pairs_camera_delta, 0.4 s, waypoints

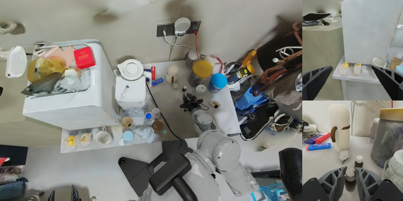R 235 -35 1038, -23 -67 71, 97 -24 8, 18. L -386 399 678, -25 -79 57, 97 -23 10, 79. Camera 1033, 0 -35 -94

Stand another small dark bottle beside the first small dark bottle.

R: position x=+16 y=-16 z=+18 rotation rx=+0.2 ry=+5.4 rz=+16.5 grip=-18
